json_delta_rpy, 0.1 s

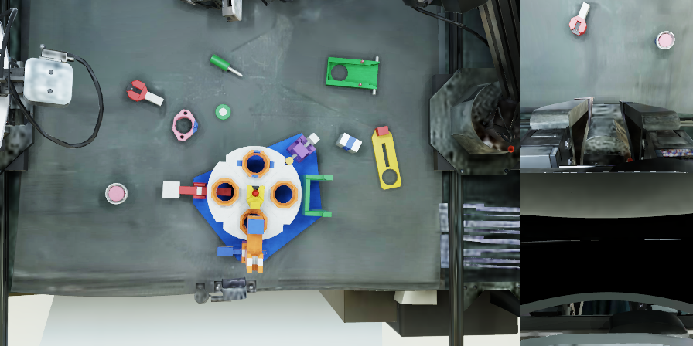R 253 98 24, -5 96 -27, -100 -5 1, 37. L -7 287 241, 0 -8 -100, -100 0 0, 26. Camera -122 0 852, 3 -6 -100, 0 -100 6

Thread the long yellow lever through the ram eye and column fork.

{"right": {"position": {"x": 0.1, "y": 2.2, "z": -0.4}, "grip": 0.60}}
